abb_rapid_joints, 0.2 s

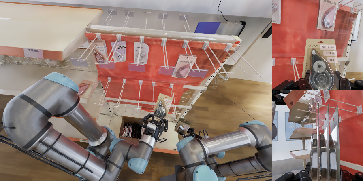R joints 17 -11 122 77 49 -180, 323 -297 571, 42 90 10, 91 -41 -8, 49. L joints -20 -108 153 -152 -7 102, 289 -72 860, 92 -37 -11, -36 -93 10, 50. Camera -66 57 1478, 64 4 -77, 10 -99 3
T_ROB_R: MoveAbsJ [17.0,-10.9,121.8,76.8,48.6,-180.4], vmax, fine, tool0;
T_ROB_R: g_MoveTo 48.7;
T_ROB_L: MoveAbsJ [-20.0,-107.9,152.6,-152.3,-7.0,102.3], vmax, fine, tool0;
T_ROB_L: g_MoveTo 49.8;

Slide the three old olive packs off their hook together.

T_ROB_R: MoveAbsJ [2.0,-8.3,118.6,80.4,48.7,-183.1], vmax, fine, tool0;
T_ROB_R: g_MoveTo 34.6;
T_ROB_L: MoveAbsJ [-22.8,-74.1,151.6,-179.9,8.5,96.2], vmax, fine, tool0;
T_ROB_L: g_MoveTo 39.6;
